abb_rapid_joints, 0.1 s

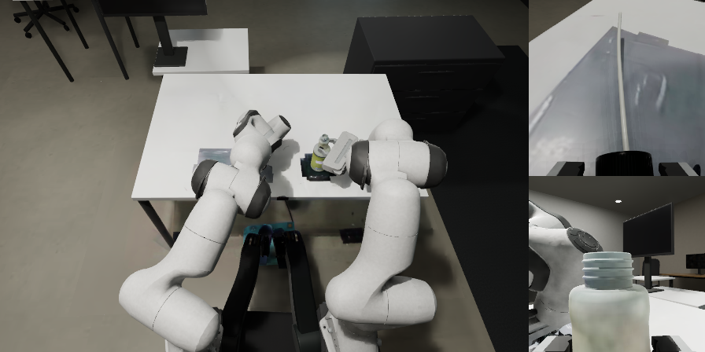R joints -5 39 -13 -115 112 91 -108, 636 -246 150, 57 82 1, 82 -57 0, 43. L joints -31 63 13 -69 23 105 -98, 654 98 26, -13 66 -74, 95 30 10, 42. Camera -161 41 1122, 56 -3 -83, -5 -100 1
T_ROB_R: MoveAbsJ [-4.8,39.3,-13.0,-115.2,111.8,91.1,-107.8], vmax, fine, tool0;
T_ROB_R: g_MoveTo 42.9;
T_ROB_L: MoveAbsJ [-30.9,63.1,13.3,-68.5,22.9,104.6,-98.1], vmax, fine, tool0;
T_ROB_L: g_MoveTo 42.4;

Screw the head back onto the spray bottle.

T_ROB_R: MoveAbsJ [-4.7,39.3,-13.4,-115.3,110.9,91.4,-107.5], vmax, fine, tool0;
T_ROB_R: g_MoveTo 0.0;
T_ROB_L: MoveAbsJ [-31.0,64.1,13.7,-67.2,23.2,104.4,-98.3], vmax, fine, tool0;
T_ROB_L: g_MoveTo 42.2;
